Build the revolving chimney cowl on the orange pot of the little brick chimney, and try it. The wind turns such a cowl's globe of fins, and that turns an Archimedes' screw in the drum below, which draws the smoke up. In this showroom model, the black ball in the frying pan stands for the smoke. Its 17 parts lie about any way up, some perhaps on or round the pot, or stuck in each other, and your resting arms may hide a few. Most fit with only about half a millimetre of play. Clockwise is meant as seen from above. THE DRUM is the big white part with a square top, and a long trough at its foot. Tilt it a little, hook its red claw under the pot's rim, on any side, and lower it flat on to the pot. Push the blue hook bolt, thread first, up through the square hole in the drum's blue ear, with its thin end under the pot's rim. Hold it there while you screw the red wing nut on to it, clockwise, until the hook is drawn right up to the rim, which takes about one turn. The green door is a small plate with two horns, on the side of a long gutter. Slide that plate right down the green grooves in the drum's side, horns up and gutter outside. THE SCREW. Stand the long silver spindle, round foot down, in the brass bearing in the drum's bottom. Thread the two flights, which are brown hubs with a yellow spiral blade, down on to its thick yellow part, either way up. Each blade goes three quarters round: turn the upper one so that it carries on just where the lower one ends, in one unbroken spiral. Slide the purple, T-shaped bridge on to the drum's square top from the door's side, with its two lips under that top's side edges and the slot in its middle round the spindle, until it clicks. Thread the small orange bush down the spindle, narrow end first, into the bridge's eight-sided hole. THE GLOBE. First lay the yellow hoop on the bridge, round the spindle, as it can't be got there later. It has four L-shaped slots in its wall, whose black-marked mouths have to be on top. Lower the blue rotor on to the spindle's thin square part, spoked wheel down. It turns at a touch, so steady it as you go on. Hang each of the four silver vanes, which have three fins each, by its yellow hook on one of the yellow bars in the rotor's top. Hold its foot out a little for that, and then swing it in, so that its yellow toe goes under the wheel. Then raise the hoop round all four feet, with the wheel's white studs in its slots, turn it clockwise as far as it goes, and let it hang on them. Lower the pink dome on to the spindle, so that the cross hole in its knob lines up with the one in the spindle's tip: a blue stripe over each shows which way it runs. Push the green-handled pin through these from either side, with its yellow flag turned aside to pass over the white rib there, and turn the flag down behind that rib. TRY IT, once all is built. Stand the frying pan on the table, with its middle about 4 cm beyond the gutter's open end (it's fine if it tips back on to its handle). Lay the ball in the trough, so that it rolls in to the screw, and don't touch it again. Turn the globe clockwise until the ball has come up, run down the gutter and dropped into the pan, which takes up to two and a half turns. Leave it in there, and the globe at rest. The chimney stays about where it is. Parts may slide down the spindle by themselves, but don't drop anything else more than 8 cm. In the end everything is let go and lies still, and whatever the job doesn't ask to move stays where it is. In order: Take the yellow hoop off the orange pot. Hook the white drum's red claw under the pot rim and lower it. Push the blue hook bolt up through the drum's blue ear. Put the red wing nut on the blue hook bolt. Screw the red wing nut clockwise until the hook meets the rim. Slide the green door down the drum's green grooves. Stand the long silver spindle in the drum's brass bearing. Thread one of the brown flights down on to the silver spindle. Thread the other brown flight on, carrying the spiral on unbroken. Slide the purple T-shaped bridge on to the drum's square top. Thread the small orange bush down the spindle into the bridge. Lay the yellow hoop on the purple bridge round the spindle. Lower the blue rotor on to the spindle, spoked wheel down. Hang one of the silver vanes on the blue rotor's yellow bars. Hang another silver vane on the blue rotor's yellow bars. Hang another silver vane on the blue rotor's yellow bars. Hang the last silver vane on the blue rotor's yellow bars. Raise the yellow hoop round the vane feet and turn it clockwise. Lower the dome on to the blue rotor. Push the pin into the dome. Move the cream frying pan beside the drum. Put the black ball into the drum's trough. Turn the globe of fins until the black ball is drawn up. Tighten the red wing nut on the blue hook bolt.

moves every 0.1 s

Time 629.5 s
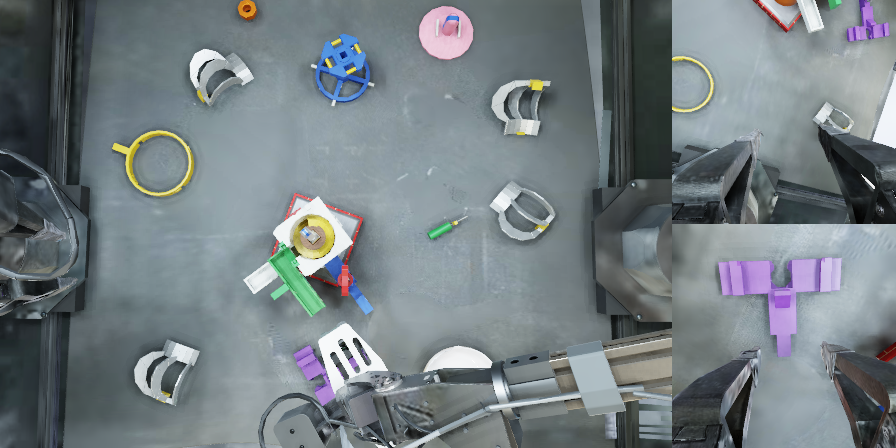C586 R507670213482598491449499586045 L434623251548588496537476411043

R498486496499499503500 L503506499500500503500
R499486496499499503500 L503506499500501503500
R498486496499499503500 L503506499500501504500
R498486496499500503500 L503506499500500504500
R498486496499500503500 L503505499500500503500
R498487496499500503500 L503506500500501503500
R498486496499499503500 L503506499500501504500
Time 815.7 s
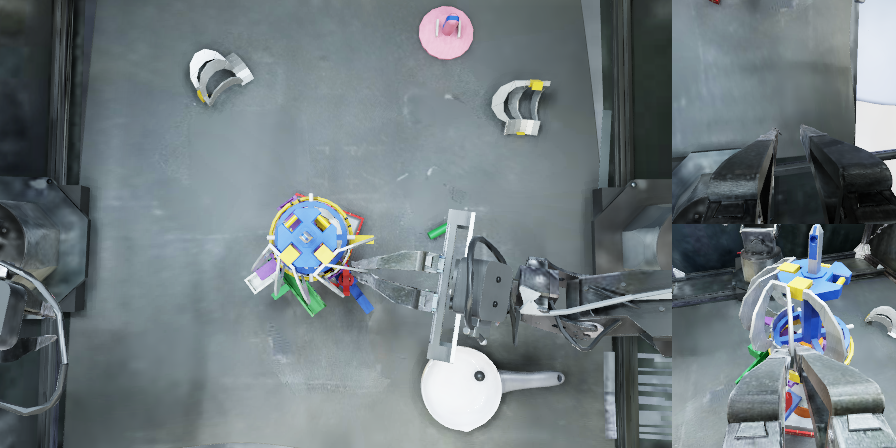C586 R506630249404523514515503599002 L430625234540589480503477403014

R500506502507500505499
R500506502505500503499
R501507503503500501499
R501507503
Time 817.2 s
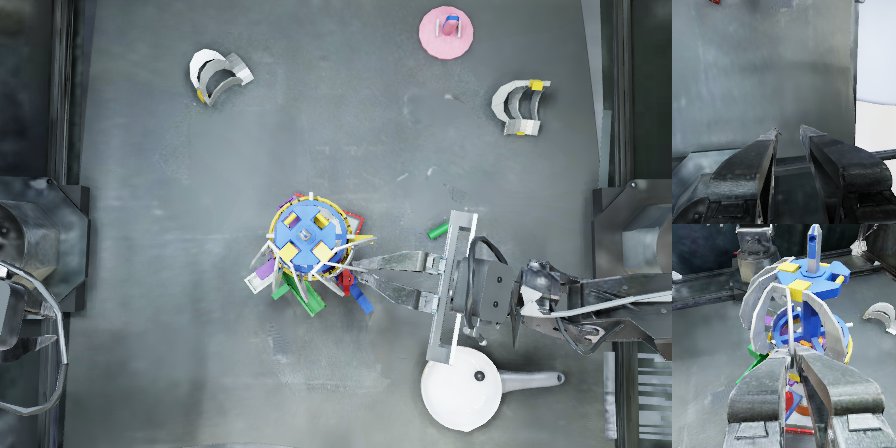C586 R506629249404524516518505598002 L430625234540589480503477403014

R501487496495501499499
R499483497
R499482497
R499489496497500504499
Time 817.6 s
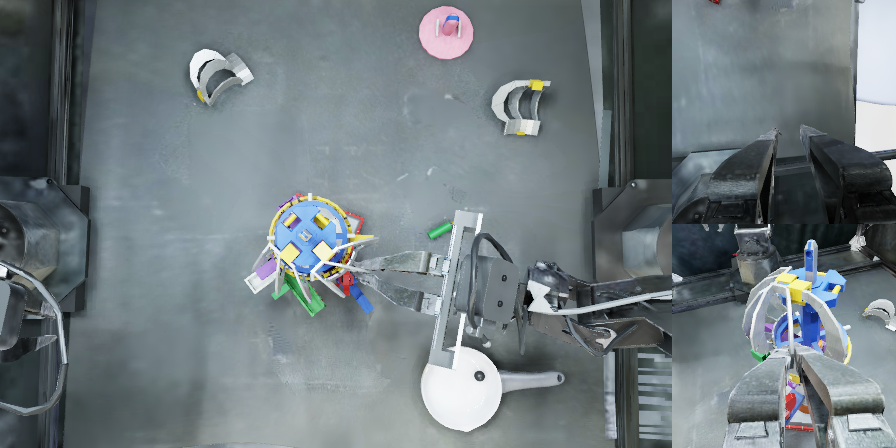C586 R506626248405525517519508598002 L430625234540589480503477403014

R498496496495501506499
R498498494494502508499
R499503494494502507499
R499504495494502507499
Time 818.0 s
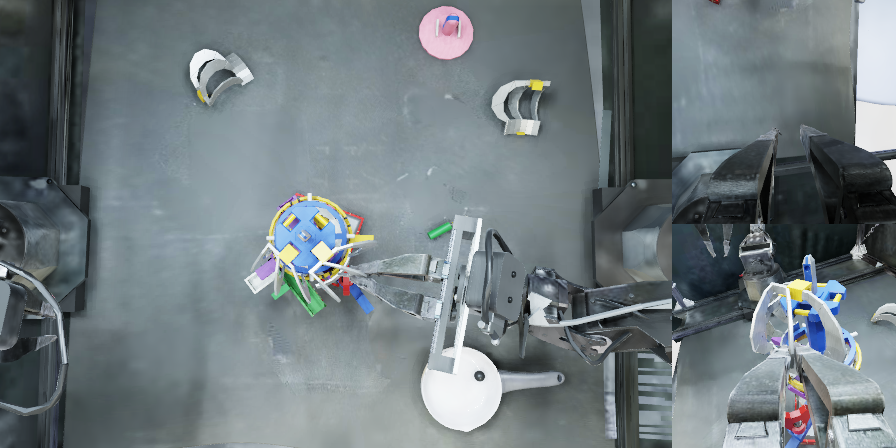C586 R505624247403517518521518596002 L430625234540589480503477403014

R499504495495501507499
R500504496497501504499
R501504498
R501505498
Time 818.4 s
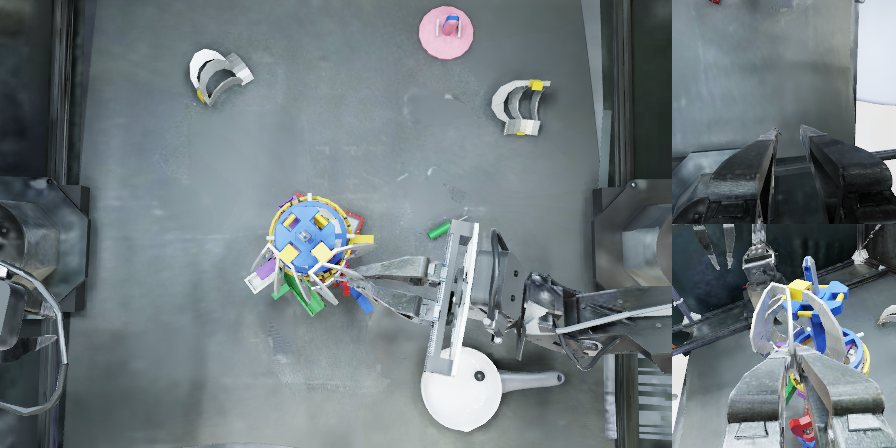C586 R504624247403512519521523595002 L430625234540589480503477403014

R502505499
R502505498
R502505498
R502504498
R502504498
R502504498
R502504498
R502504498
R502504498
R502504498
R502504499
R502504498
R501504498
R502504498
R502504498
R502504498
R502504499
R502504498
R501504499
R501503499
R501503499
R501503499
R501504500499499500499
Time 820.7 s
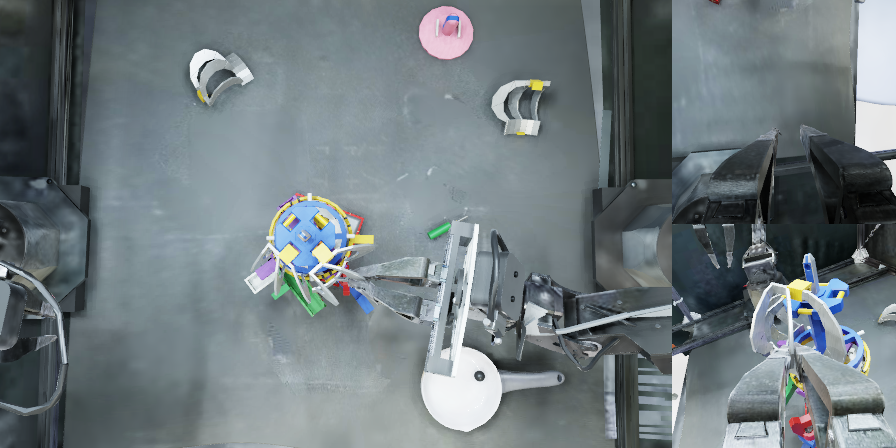C586 R505624246403512519521523595002 L430625234540589480503477403014

R502507502499498499499
R502506502
R501505502
R501504503
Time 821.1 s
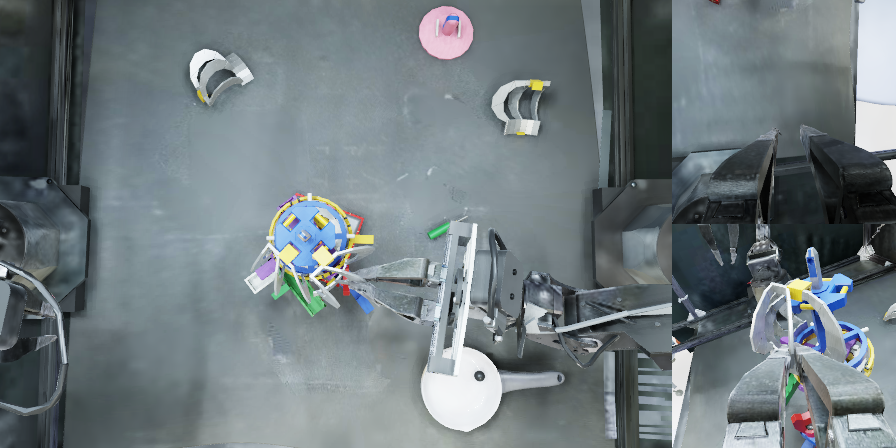C586 R505625246402513516519524595002 L430625234540589480503477403014

R501504502
R501504502
R501503503
R501503503
R501503503
R501503502
R501503502
R501503503
R501503502
R501503503
R501503503
R501502503
R501503503
R501503503
R501503502
R500502503
R500502502
R501502502
R501502502
R501502502
R500503502
hold
R500503501
R500503502
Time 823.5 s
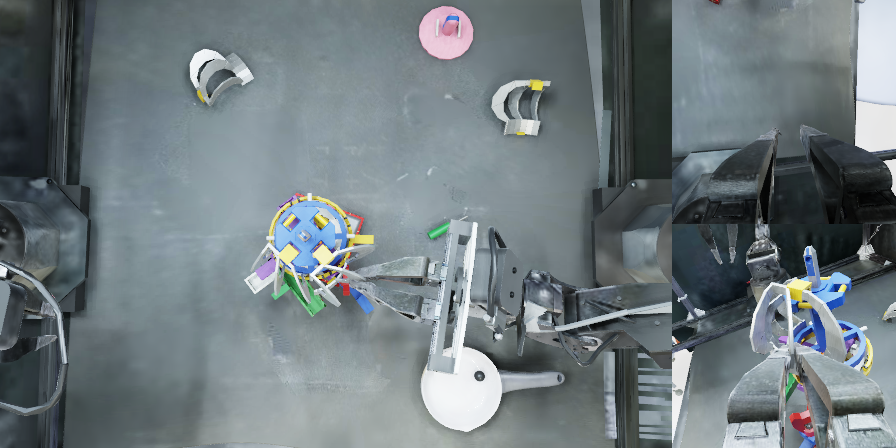C586 R505625246402513516519524595002 L430625234540589480503477403014

R500505502
R499506501500501500499
R500504503500500500499
R502502504500497500499
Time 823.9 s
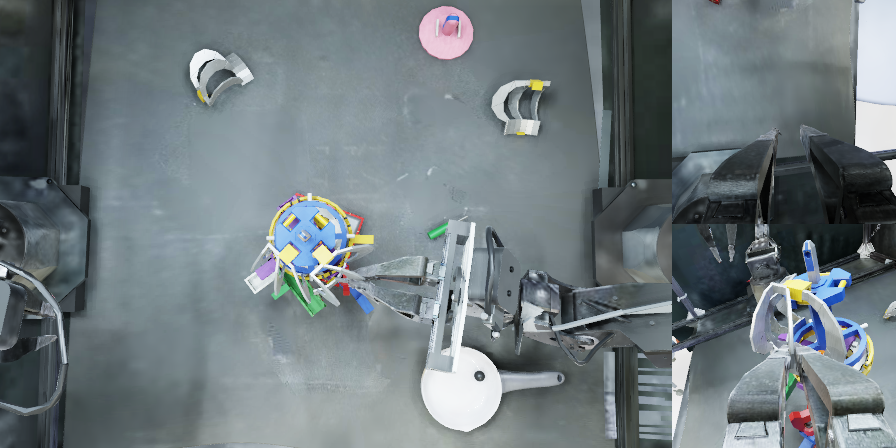C586 R505627246402513516518525595002 L430625234540589480503477403014

R503501504500496500499
R503499505500496500499
R503499504500495500499
R503498504501495501499
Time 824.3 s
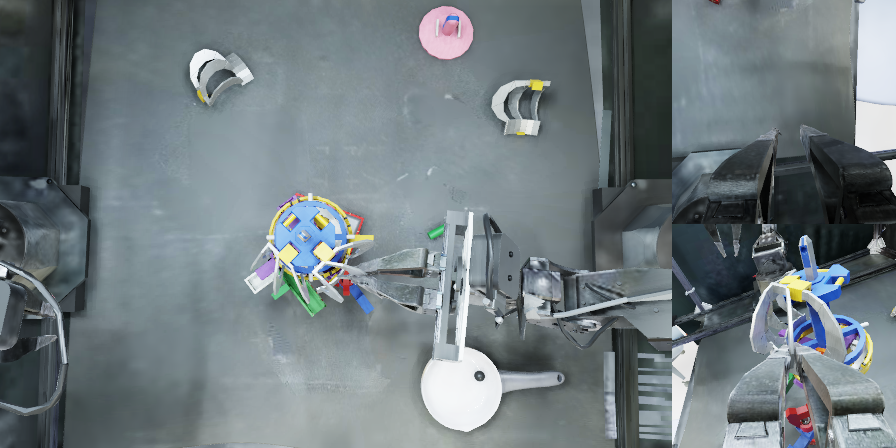C586 R505627247401514510513525596002 L430625234540589480503477403014

R502498504502496500499
R501495502503498500499
R501496502503499498499
R501497502503499498499
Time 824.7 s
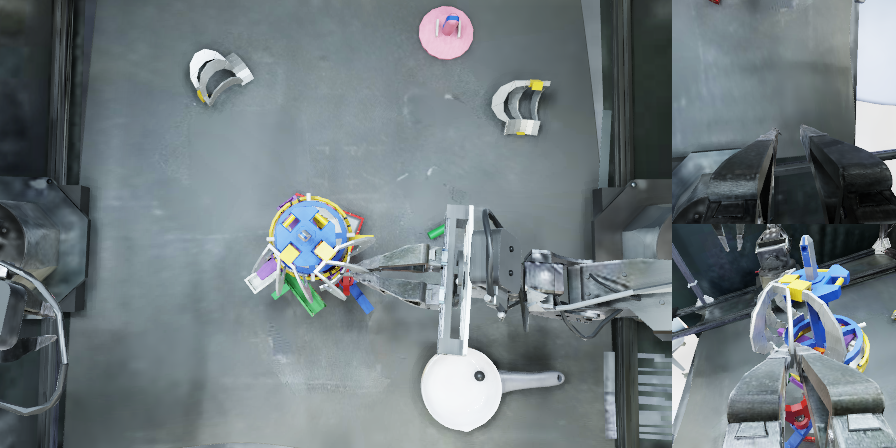C586 R506627248401515507511523597002 L430625234540589480503477403014

R501497502503499498499
R500496503504499499499
R500496503504499499499
R500495502503499499499
